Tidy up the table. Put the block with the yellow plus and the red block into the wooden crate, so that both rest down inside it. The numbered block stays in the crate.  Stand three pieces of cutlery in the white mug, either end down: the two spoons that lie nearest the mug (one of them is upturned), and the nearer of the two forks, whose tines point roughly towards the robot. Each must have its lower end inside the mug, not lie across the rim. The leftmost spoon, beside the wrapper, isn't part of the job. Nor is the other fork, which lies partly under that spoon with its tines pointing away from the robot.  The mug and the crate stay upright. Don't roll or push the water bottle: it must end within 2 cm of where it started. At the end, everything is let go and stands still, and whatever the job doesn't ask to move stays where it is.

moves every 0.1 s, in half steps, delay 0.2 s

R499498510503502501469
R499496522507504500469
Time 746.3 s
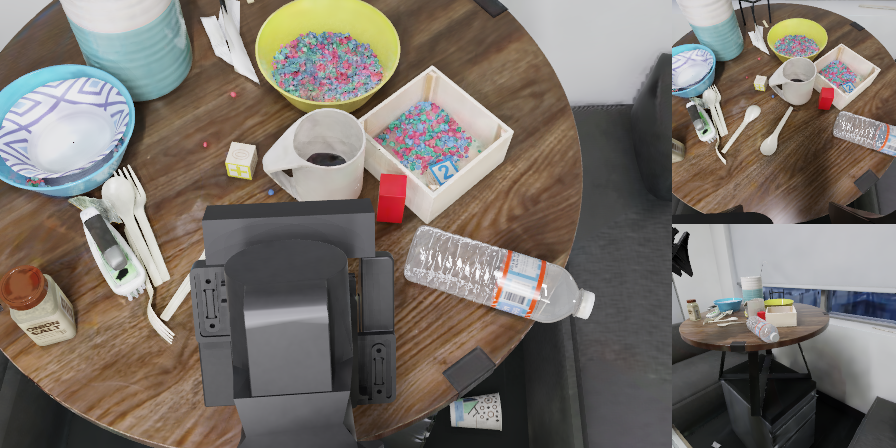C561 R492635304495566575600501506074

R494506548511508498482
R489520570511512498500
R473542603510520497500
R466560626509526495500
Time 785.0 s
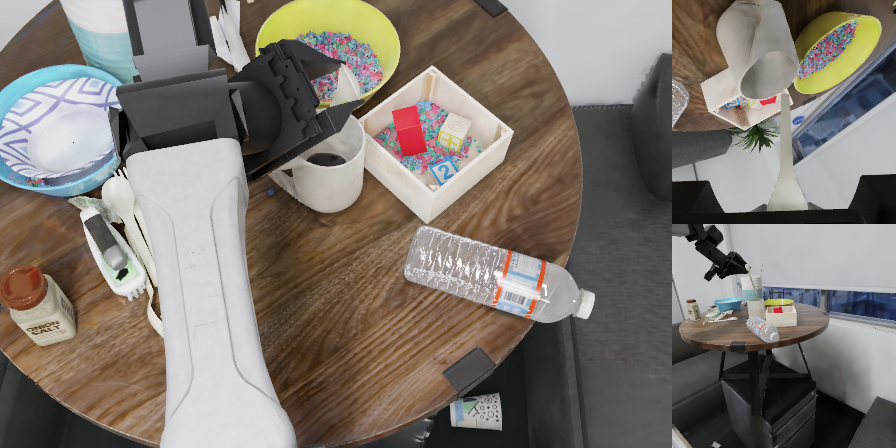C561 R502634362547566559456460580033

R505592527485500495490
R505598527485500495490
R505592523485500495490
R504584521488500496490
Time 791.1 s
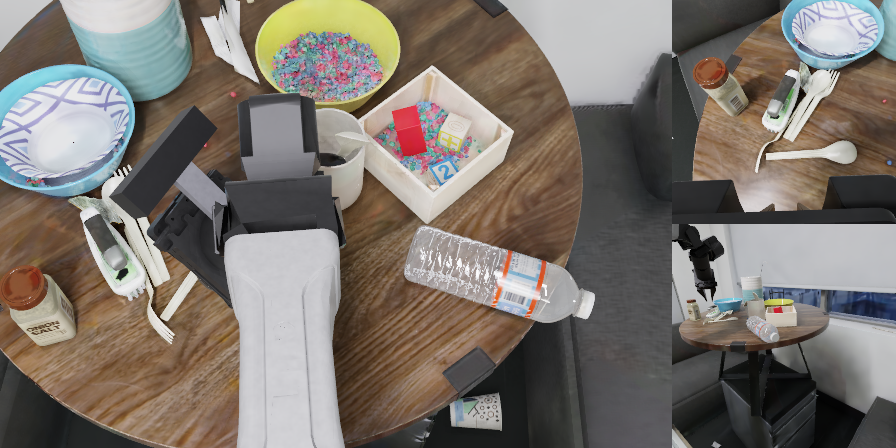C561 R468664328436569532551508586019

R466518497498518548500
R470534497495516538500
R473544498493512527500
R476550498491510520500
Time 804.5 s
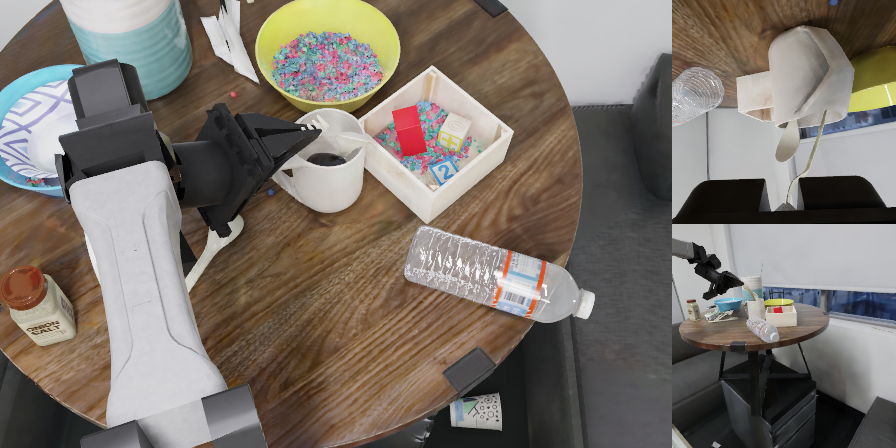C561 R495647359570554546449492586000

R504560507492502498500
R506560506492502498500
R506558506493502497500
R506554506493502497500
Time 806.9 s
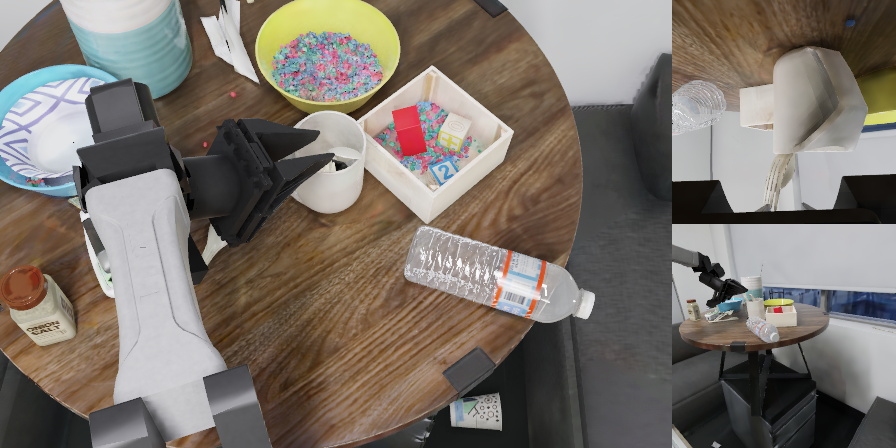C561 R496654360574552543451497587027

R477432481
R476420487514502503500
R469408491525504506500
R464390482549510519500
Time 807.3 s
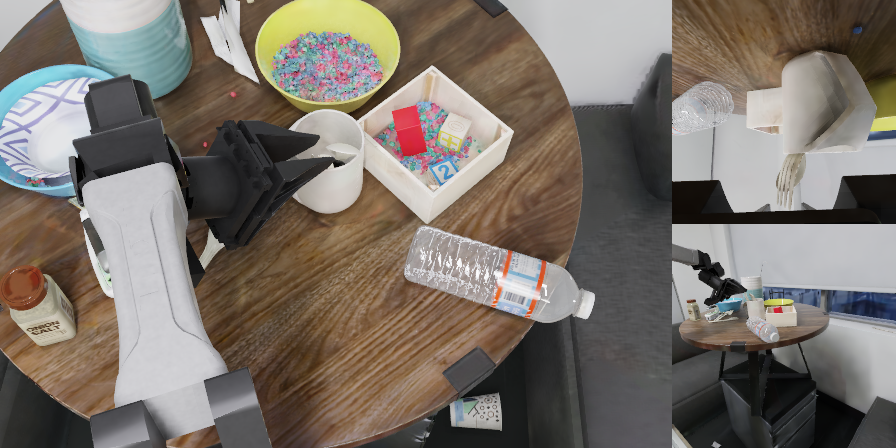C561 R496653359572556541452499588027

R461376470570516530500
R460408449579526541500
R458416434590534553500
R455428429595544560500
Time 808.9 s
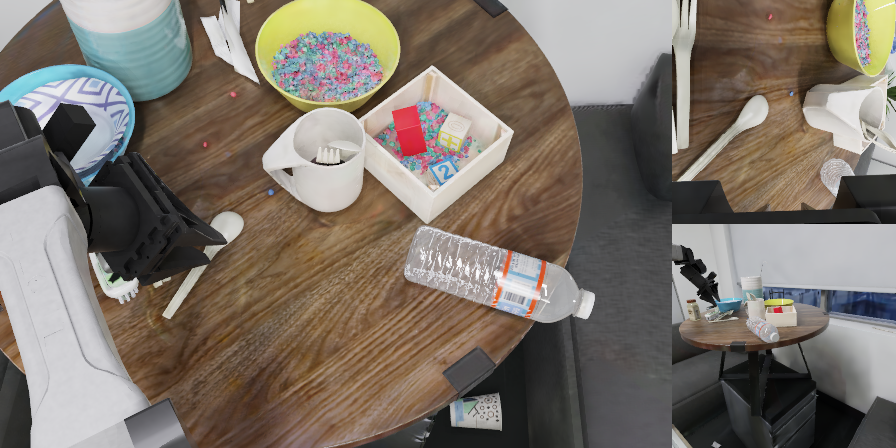C561 R468670337549575544571436531027

R419426505593568584500
R421432505589566582500
R424436509588566580500
R430450512578558572500
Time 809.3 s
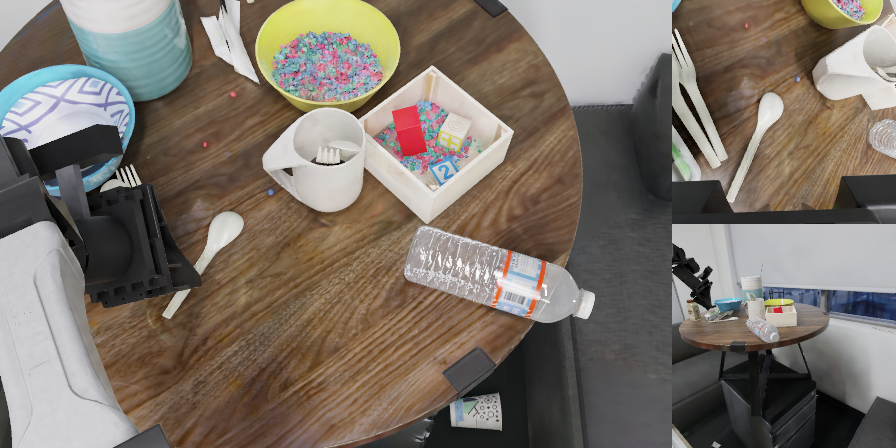C561 R460673330541576550591459489027

R438464514571550563500
R454472521556538546500
R467476527546528533500
R476460533540518523500
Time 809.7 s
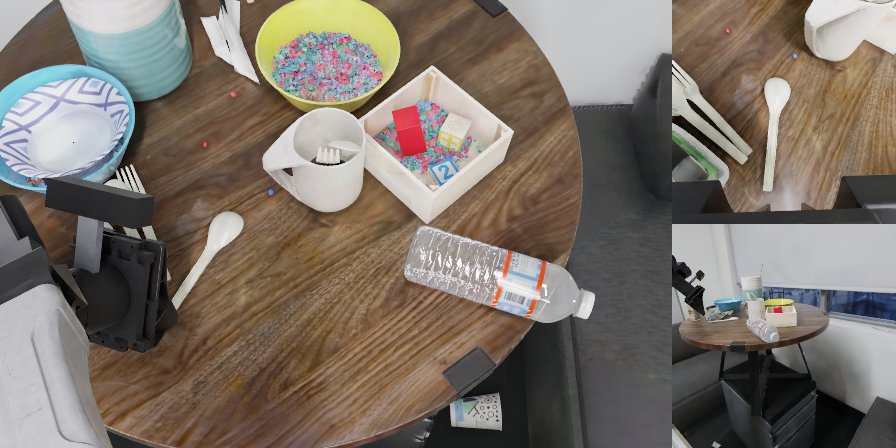C561 R455683325536575555591485461027

R485456533533512515500
R486444532530508510500
R486436532526506508500
R487434529525506506500
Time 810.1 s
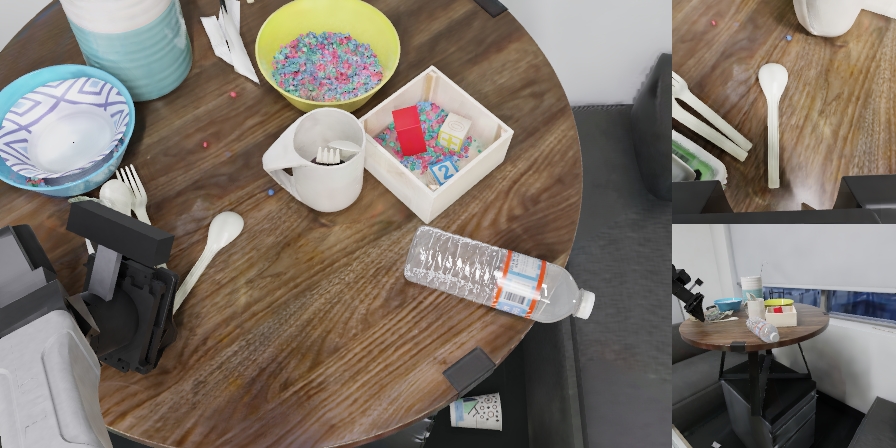C561 R454687325535574557589492455027

R489434528524506504500
R489434525524506504500
R490434527524504504500
R492436526523504503500
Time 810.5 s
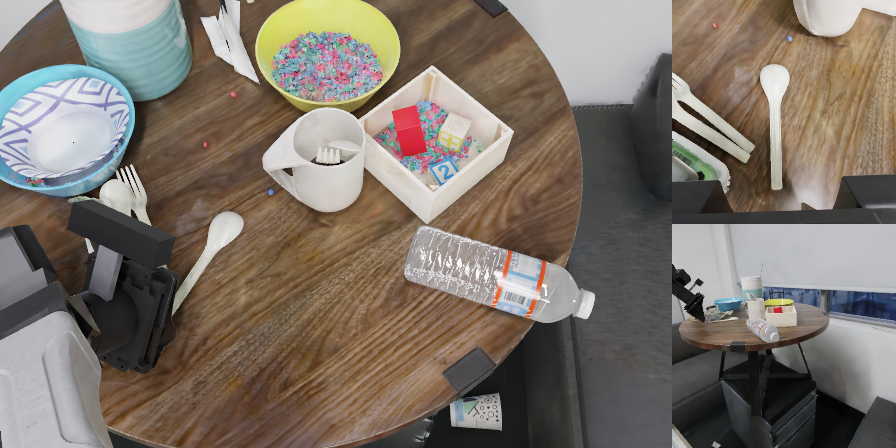C561 R453687326535574557589494454027

R493438523521504504500
R493446519516502504500
R492462514511502503500
R495482508
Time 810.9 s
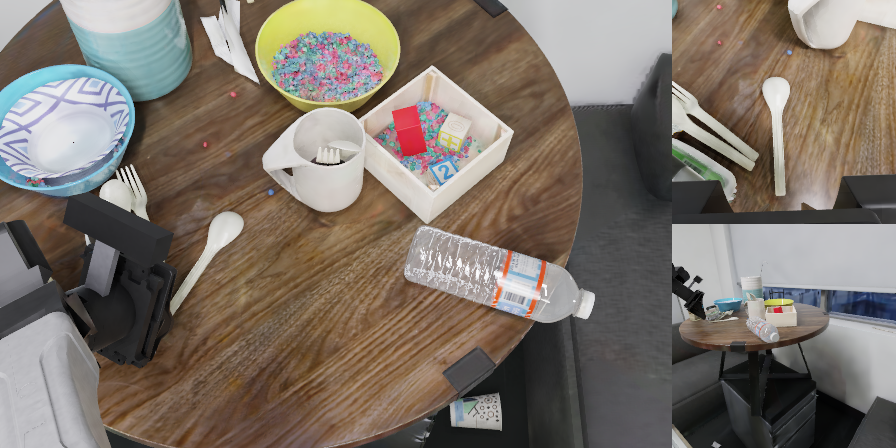C561 R453682328535570562588498452027

hold
R501510495
R503510493
R503510493
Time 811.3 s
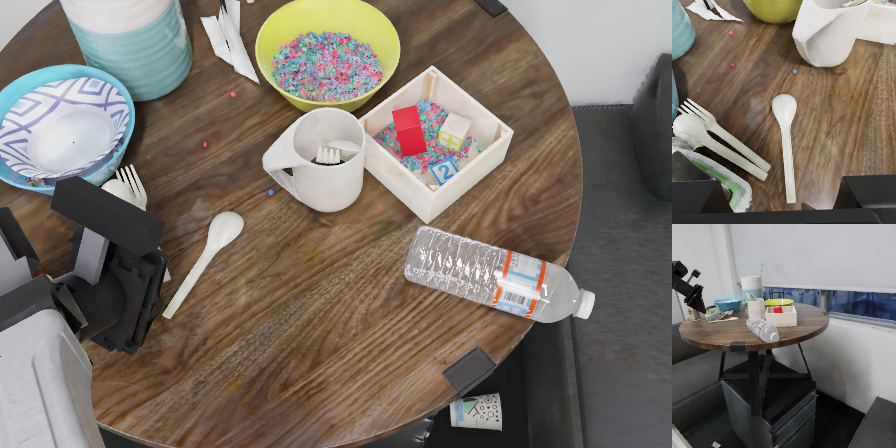C561 R452678330535568564587501452027

R503510493
R501510495
R501510495
R501510495
R501510495
R501510495
R501508495
R502508496
R501508497
R501508497
R499506498
R496506509503496501500
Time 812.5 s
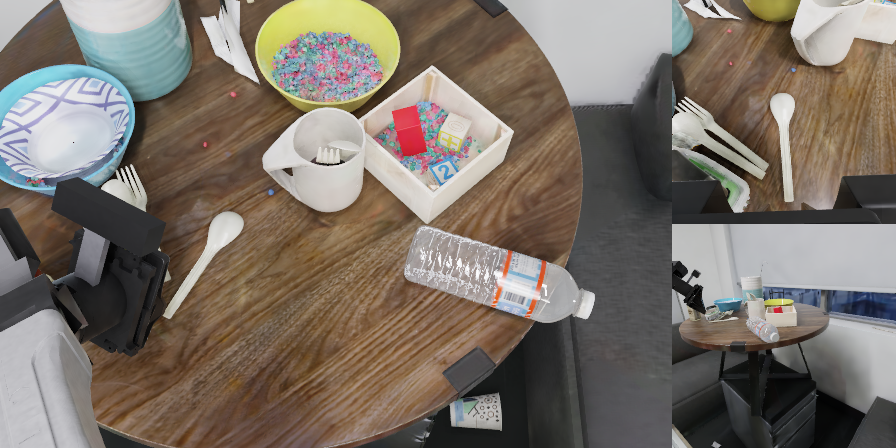C561 R452678329535568564587500452027

R494506520507494503500
R503522531505492501500
R512536539503492501500
R516546535500492500500
R525556527496494498500
R529554520496496498500
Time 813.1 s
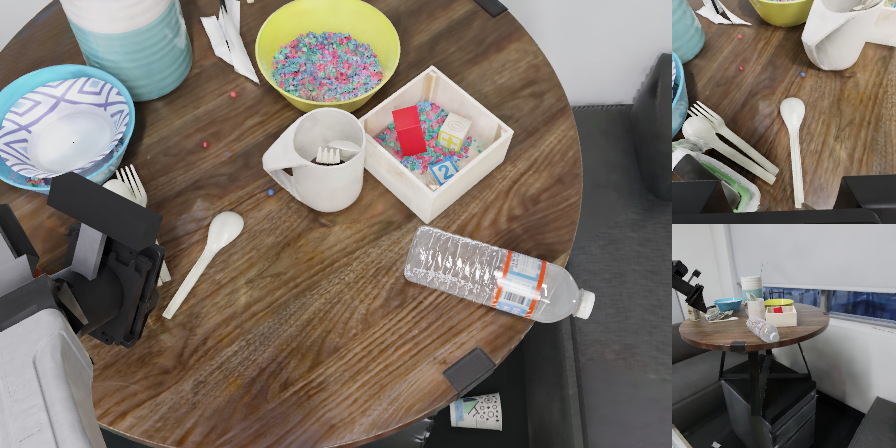C561 R451679333532567567589503454027

R524548516
R521542515
R517540513498498497500
R519540512
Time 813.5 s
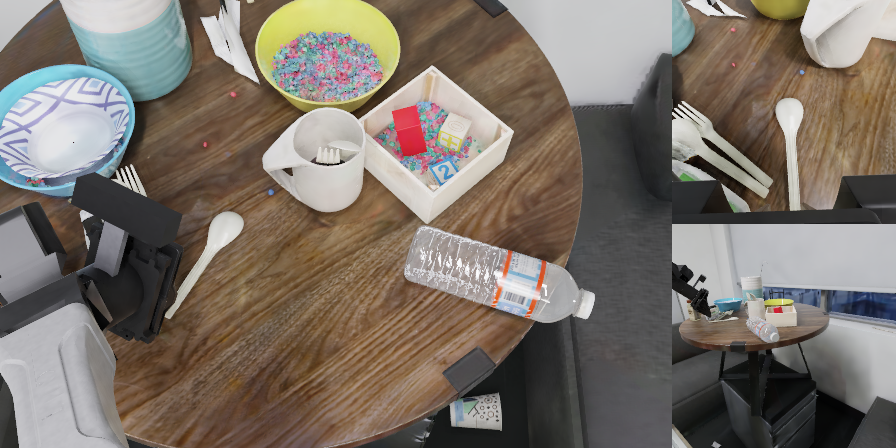C561 R454684335532568566589502454027

R519536507495498496500
R519532507
R516530507
R513528506
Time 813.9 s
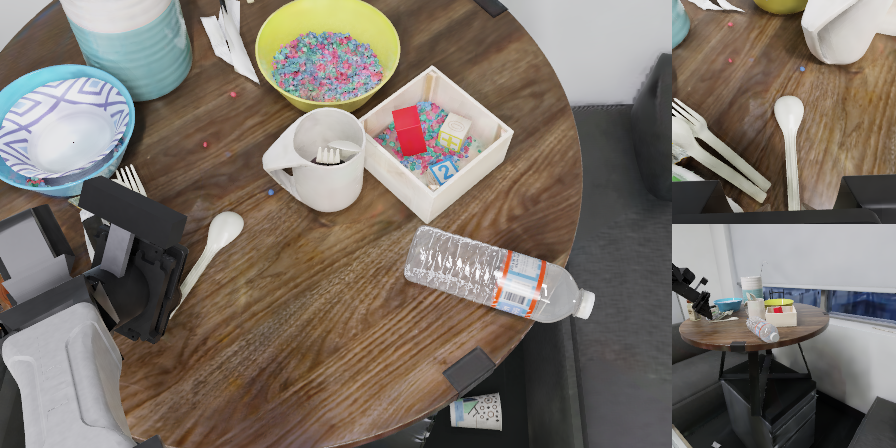C561 R455686335533568565589501454027

R513530506
R513528506
R513528506
R512528504
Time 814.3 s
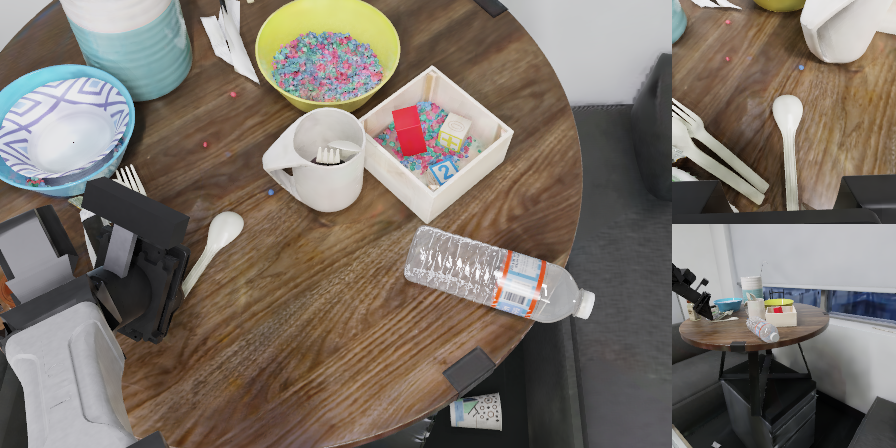C561 R455687336533568565589501454027

R514528503
R514526503
R514526503
R513522502
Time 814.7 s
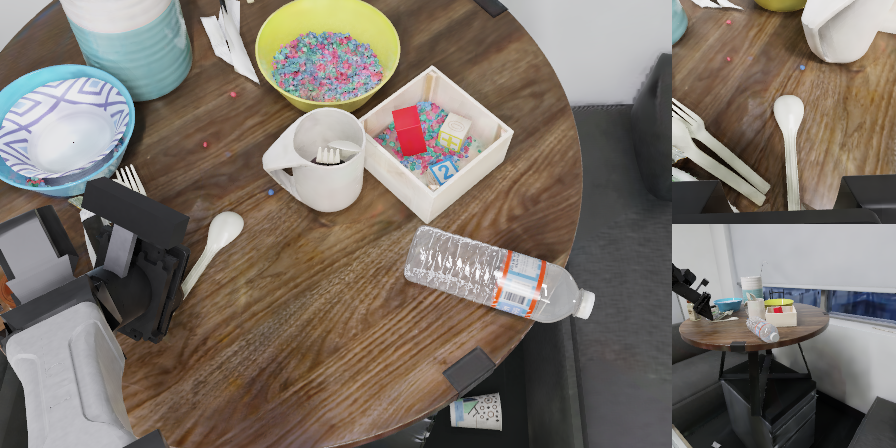C561 R455688336533568566589502454027

R510514501
R504504502
R503504501
R503504501
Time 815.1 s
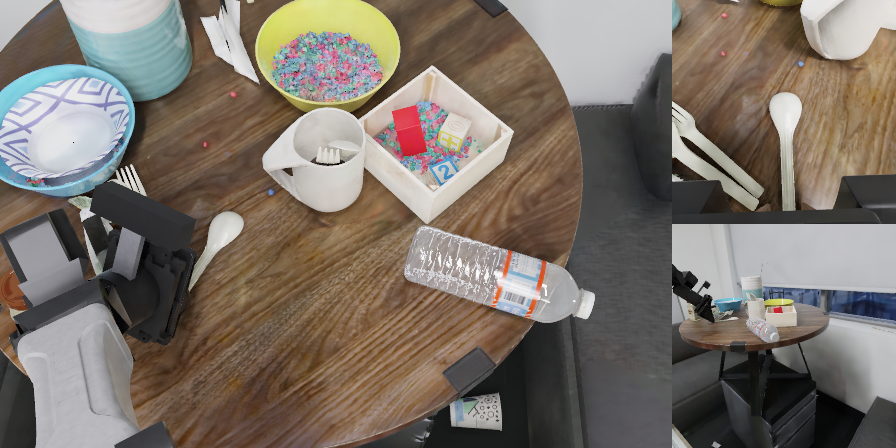C561 R456690336533568565589500455026

R502504499
R502504499
R503504498500502500474
R502504499500502500474
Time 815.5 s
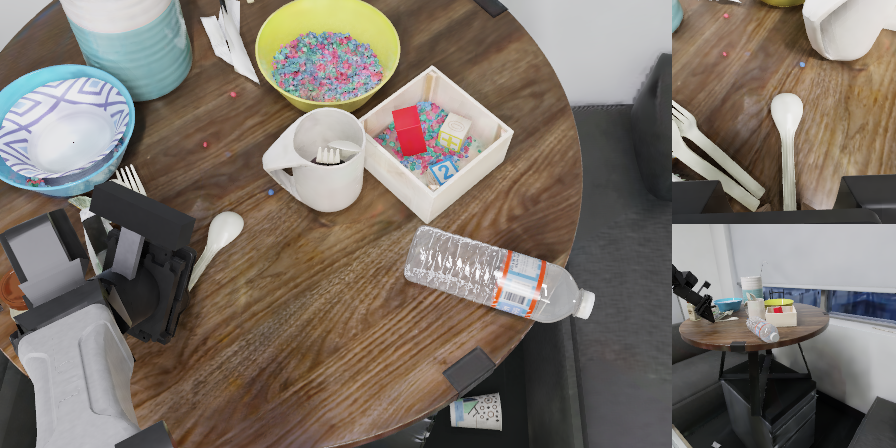C561 R456690336532568565590500456026

R502504496499502498488
R502504496499502498492
R502504496499502498492
R502504496499502498492
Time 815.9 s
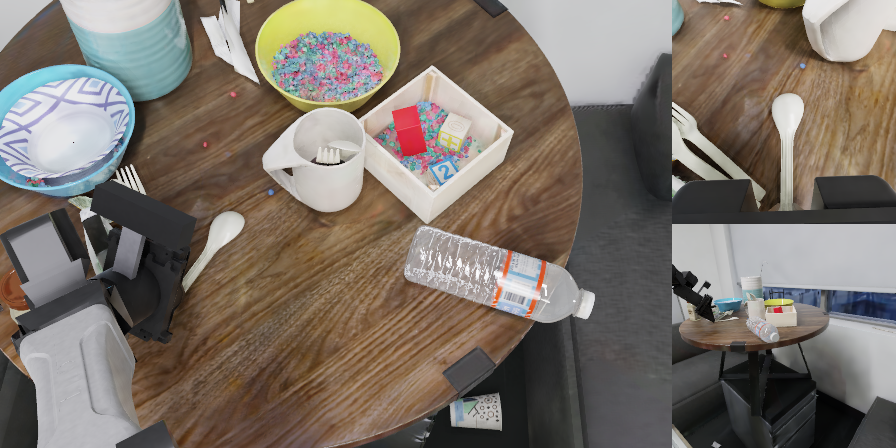C561 R456690337532568566589501455009

R502486496498498497492
R502468496497496495492
R511426491492484484492
R519382486488470472492
R533350485480454456492
R541322491479442445492
R547322504472434438492
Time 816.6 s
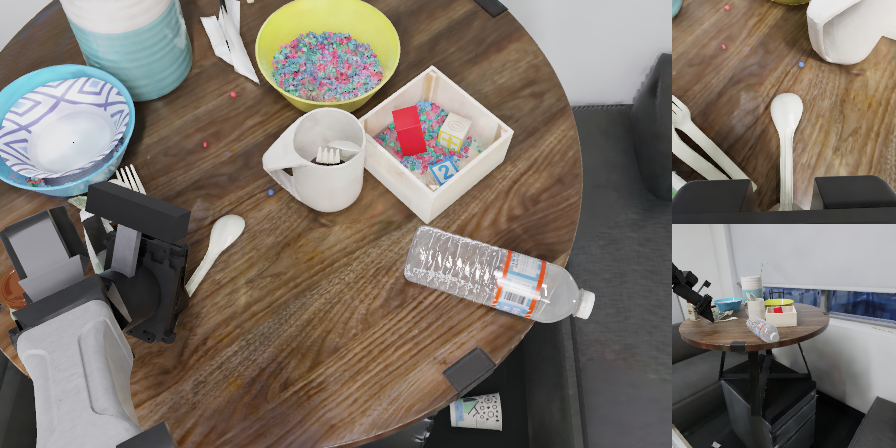C561 R459687334535571562593485465009

R553342506464430428492
R557364510455430422492
R561384512448430414492
R560388527449432412492
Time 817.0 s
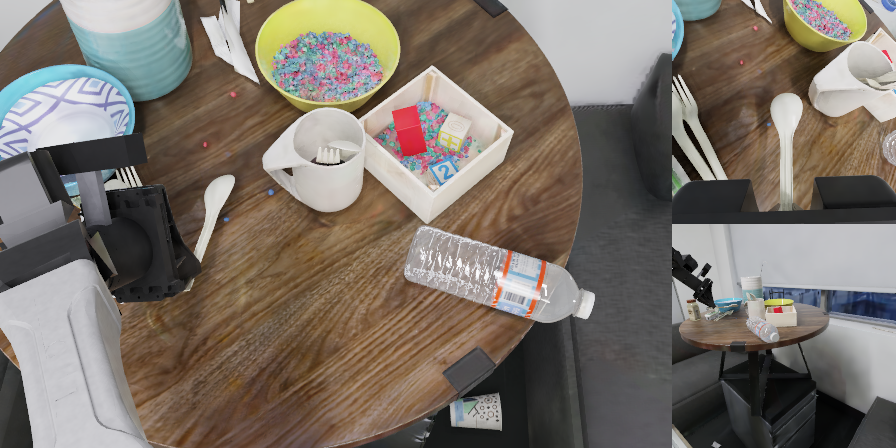C561 R465667337535570563590456498009

R562392533447434408492
R563384539451434408492
R559374544458434411492
R560372541459434413492
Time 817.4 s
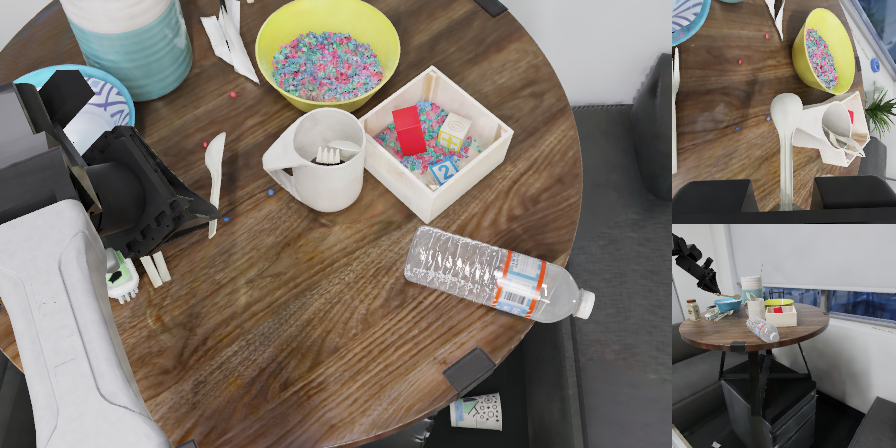C561 R471655345542568560562430536009

R556374543461434412492
R555386537459438413492
R554396535455440415492
R550402535459444420492
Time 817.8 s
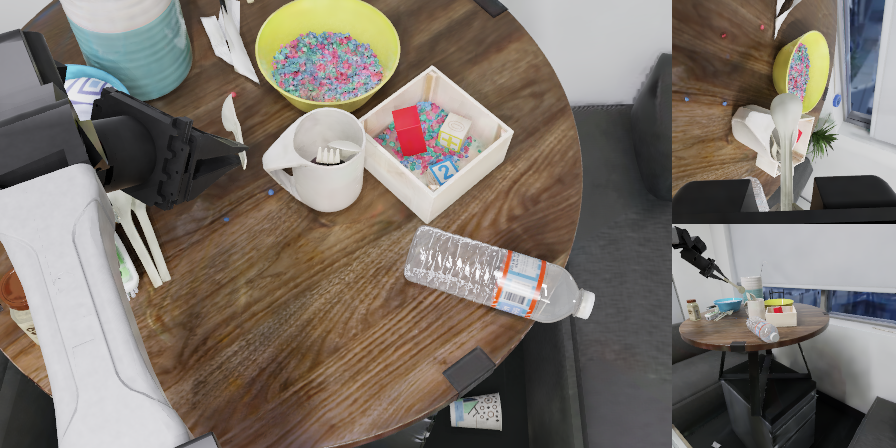C561 R480641353548562562517424563009

R548402537461448423492
R542416535465454430492
R540424534471458436492
R532450530476466449492
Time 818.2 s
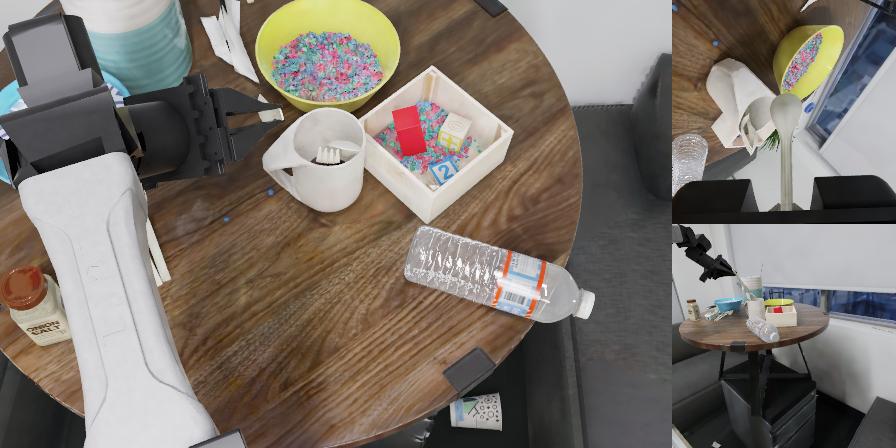C561 R488635358554559560474444579009

R527466526481474458492
R515456514493482474492
R505452509502490485492
R499444503509494492492
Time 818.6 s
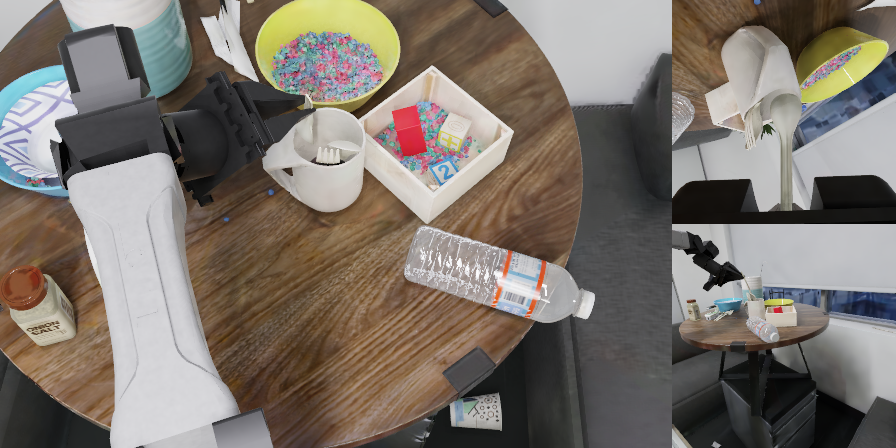C561 R494641362558559556452468582009

R497438499513496494492
R497440499514498496492
R498440497512498497492
R498436497513498499492
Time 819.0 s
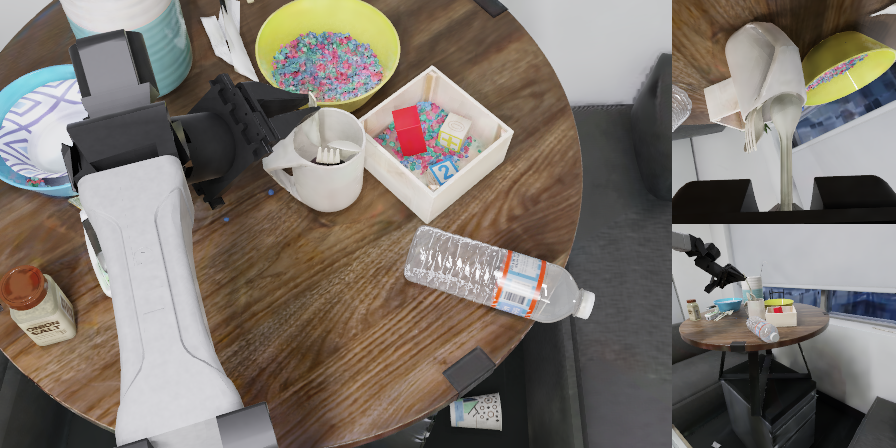C561 R494642363558558557449471581009

R498436497513498499492
R498438497513498499492
R499442494514500501492
R499448494513500502492
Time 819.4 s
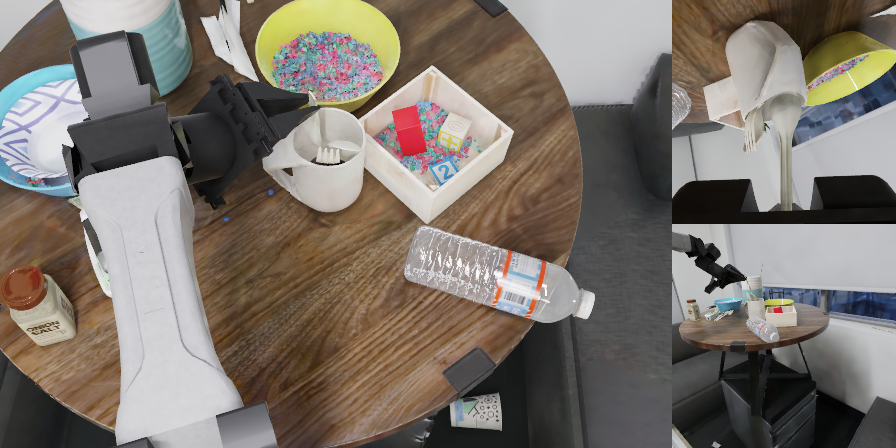C561 R494641364559557557449472581009

R498468497508500502492
R497492499
R497512502
R497514502
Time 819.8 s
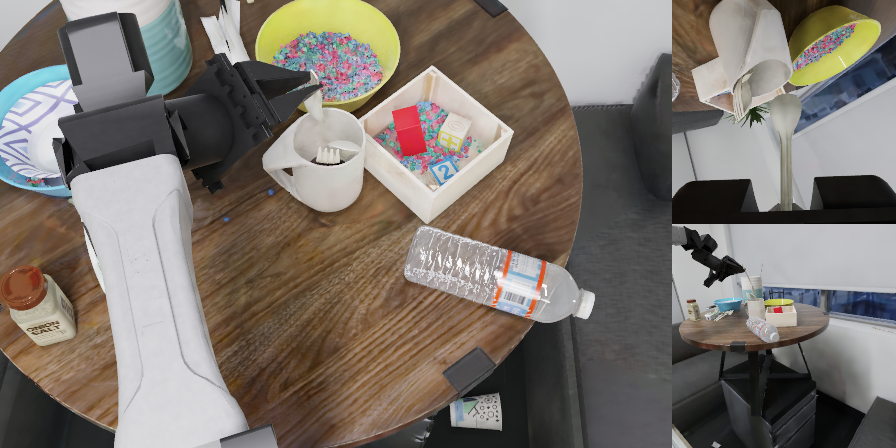C561 R494632363559553561449466579009

R498514504
R498514504
R499514503
R498514504
R499514503
R497514502
R498518501
R498518501
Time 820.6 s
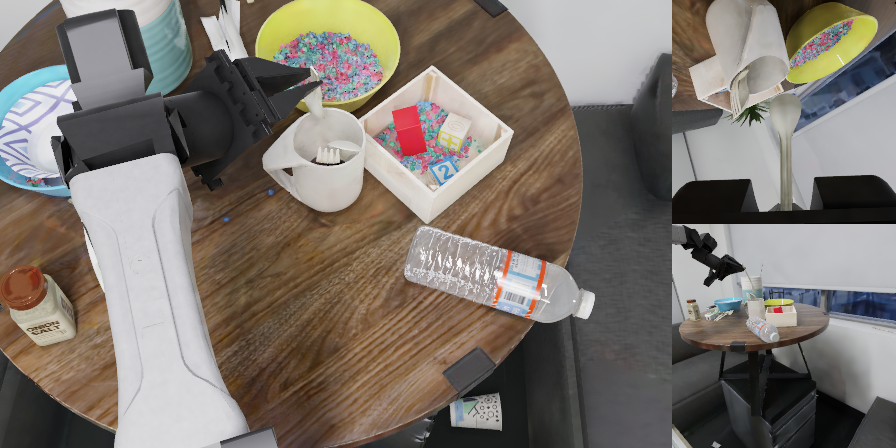C561 R494632363558553561449465579009

R498518501
R498516501
R500510500
hold
hold
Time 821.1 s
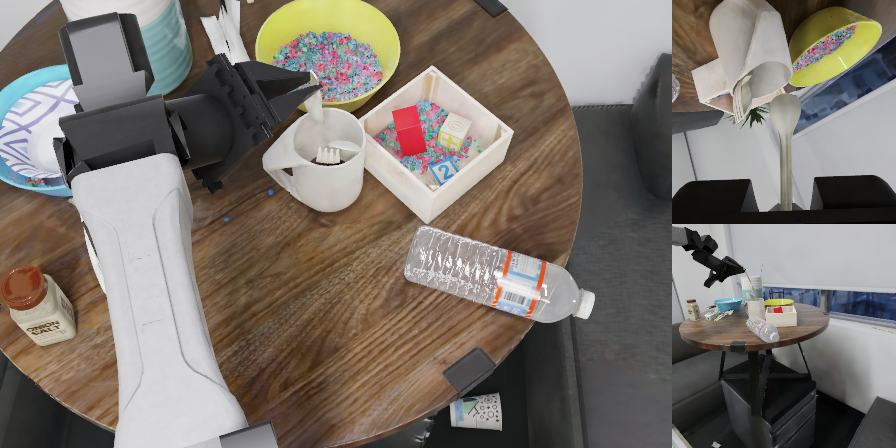C561 R494634363559554560449467580009

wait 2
R498504501
R498510501498500501492
R496528505497500499492
R494548509495500499492
R495546508
R494554509493502500492
R494554509
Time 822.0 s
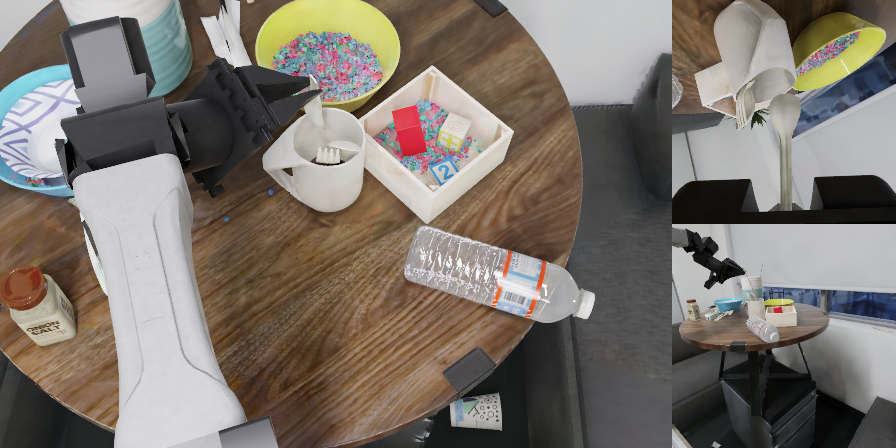C561 R494637363559555559449469580009

R494552506496502500492
R493540504
R495534503498500501492
R495536503
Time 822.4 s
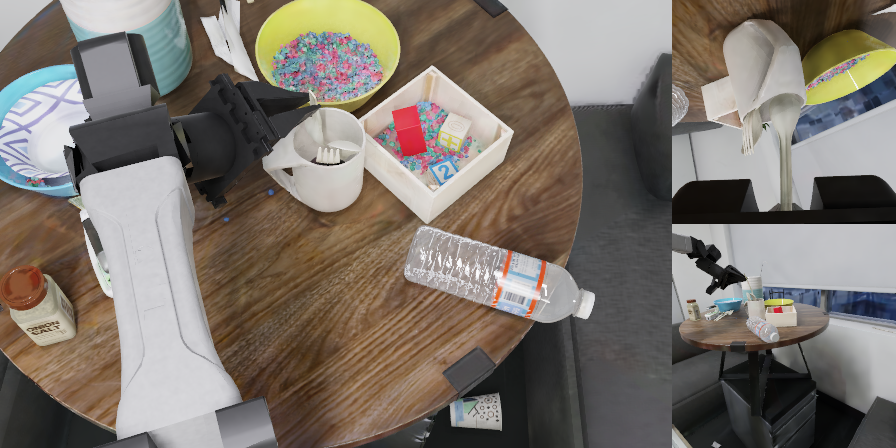C561 R494643364560557557449472581009

R493540504
R493544504497500499492
R493538504
R493536504
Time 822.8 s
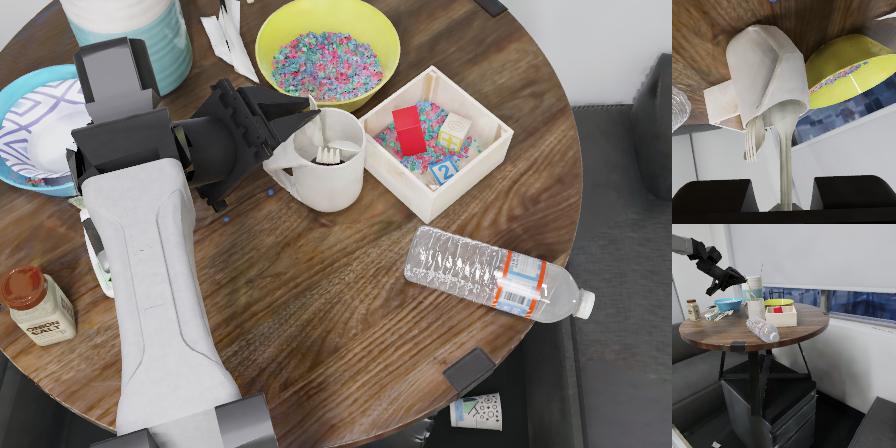C561 R494645364560557556449473582009

R494538501497500499492
R494536501
R494536501
R494534501496500500526
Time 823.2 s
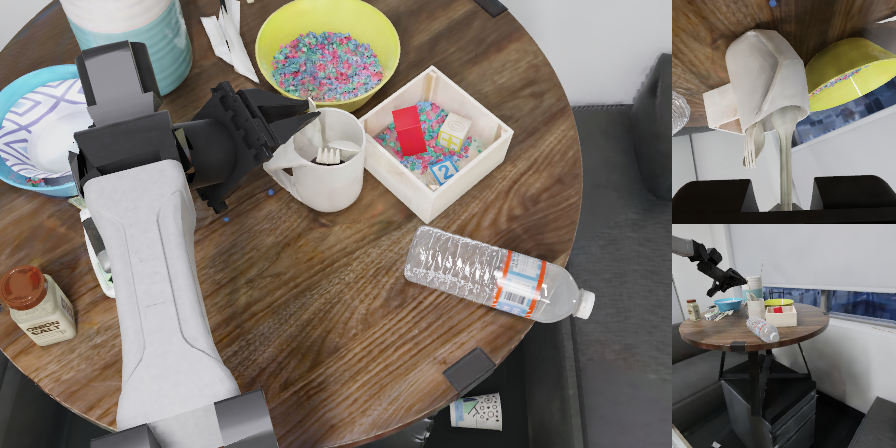C561 R494646365560557556449473582009

R495532499496500500526
R495530499497500499523
R495524499
R495520499
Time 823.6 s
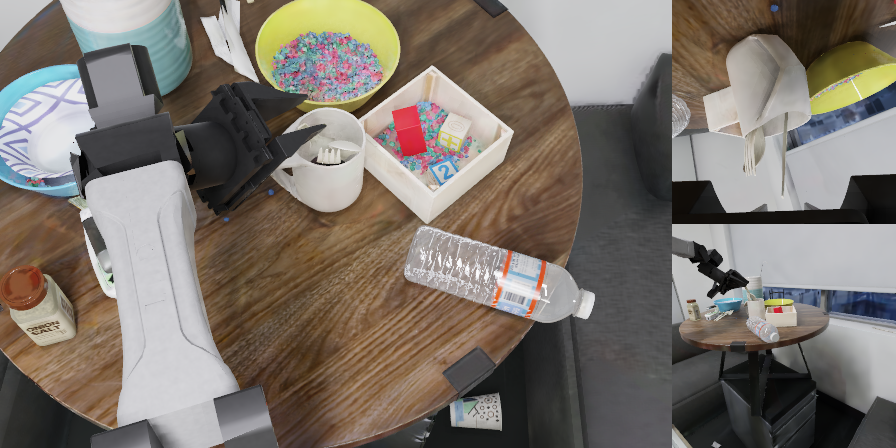C561 R494648365560558556449474582035

R496510500
R497502502
hold
hold
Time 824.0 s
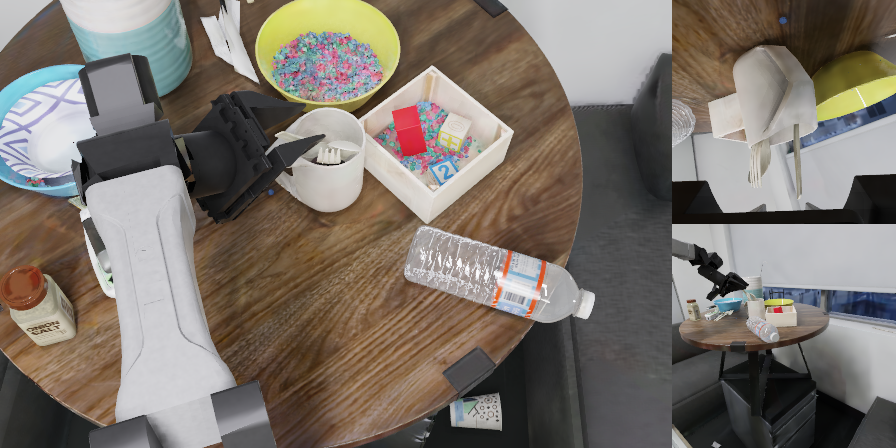C561 R493651364560558555449475582034

hold
hold
hold
hold
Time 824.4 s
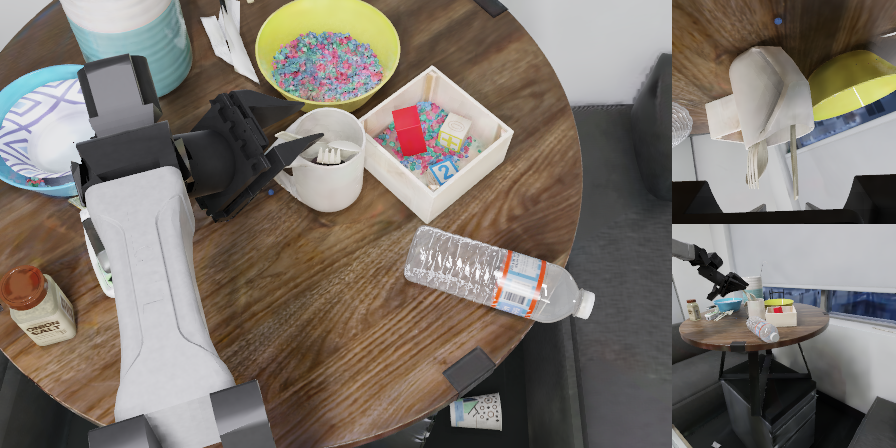C561 R493650365560558556449474582034

R500490493
R498484485500502500500
R491452466503504501500
R484418447505504501500
R471408433502504499500
R464396426
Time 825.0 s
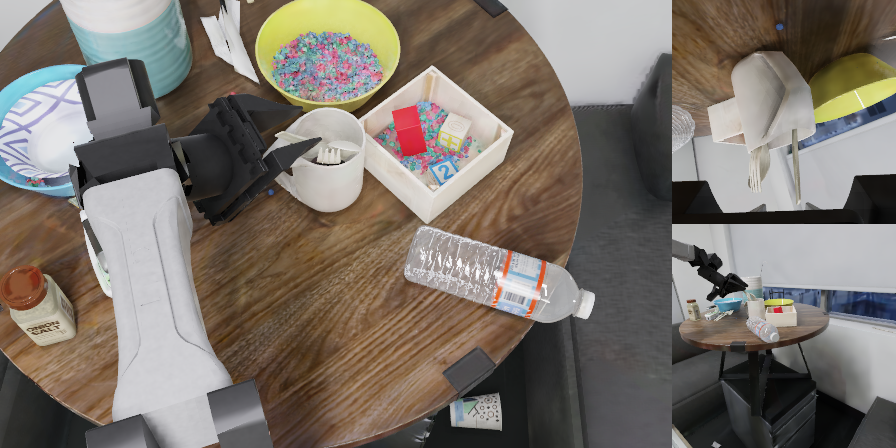C561 R491652363560559555450474582034

R467398434503502498540
R473406444503502498540
R487410459507502500527
R497414469510502501505
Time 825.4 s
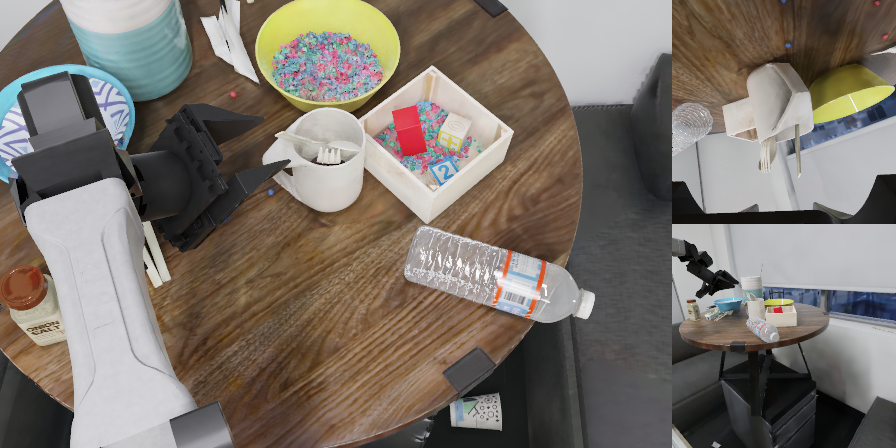C561 R482647356559560554448478582069

R507420477510502501500
R512420481510504501500
R512420481512502500500
R511422484512502500500
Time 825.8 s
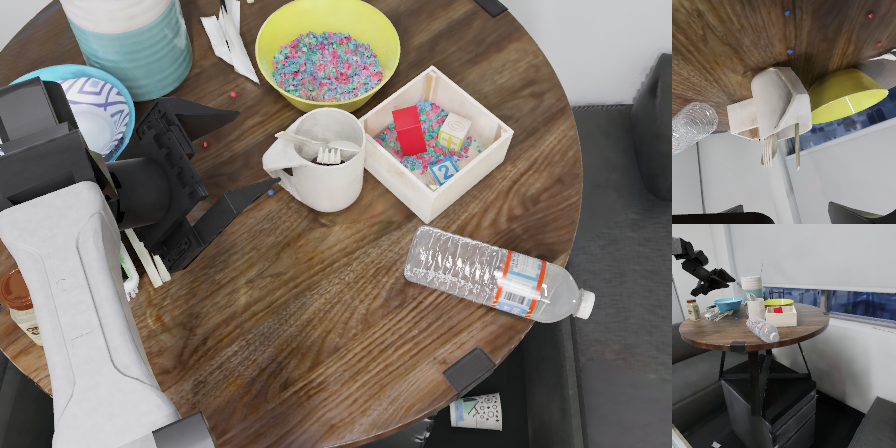C561 R481646354559561553448479583074

R510428485510502501500
R510430485510502501500
R509434488510502501500
R507448489510502501500
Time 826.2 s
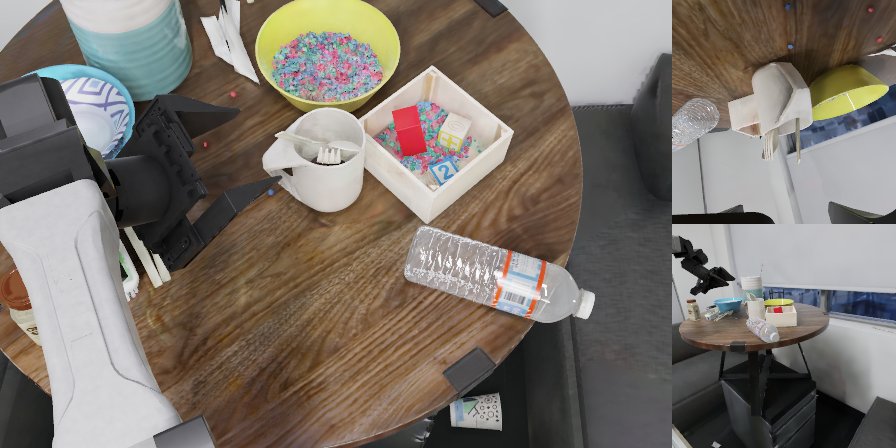C561 R481643353560560553448478583074

R504470495
hold
R497516502
R497522502
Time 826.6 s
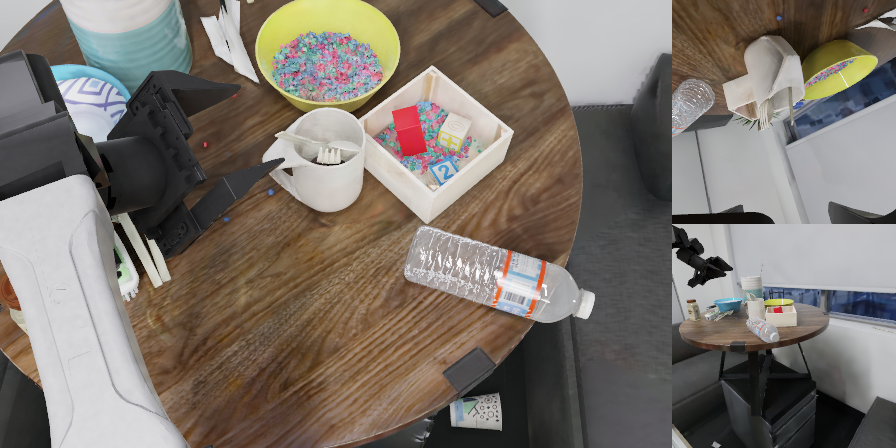C561 R482633352560557557449472581074

R498520504
R498520504
R498520504
R498518504
R498518504
R498518504
R498518504
R498518504
R498514504
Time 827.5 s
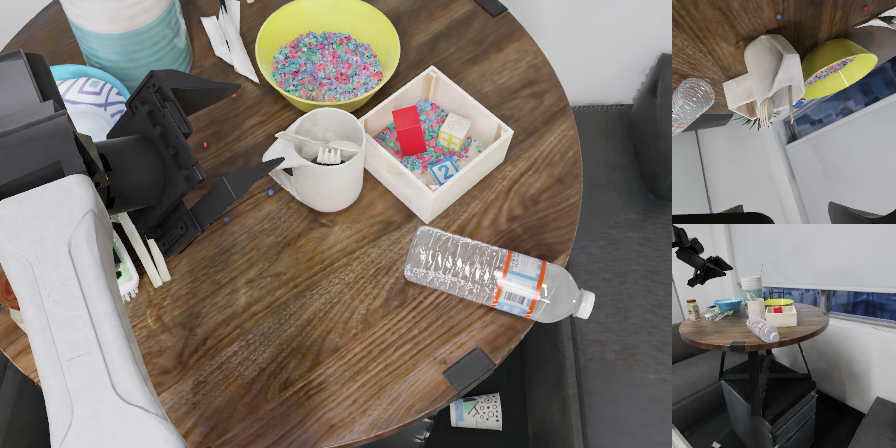C561 R482634352560557556449472582074

R498508501
hold
hold
hold
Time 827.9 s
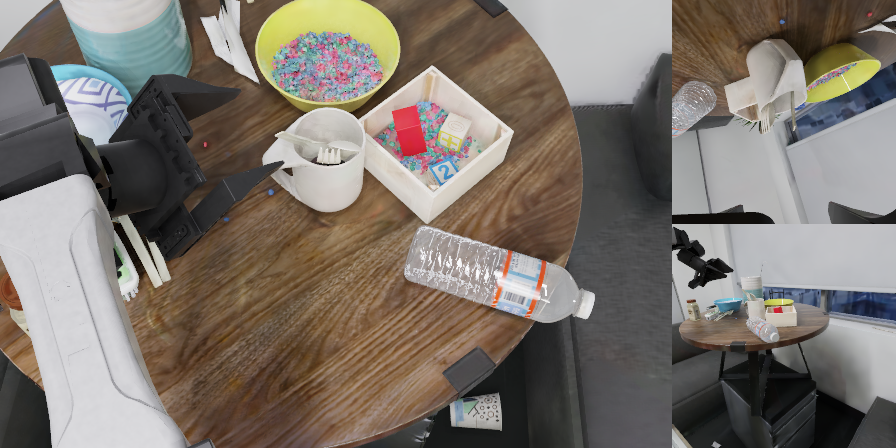C561 R482636352560557556449474582074

hold
hold
hold
hold
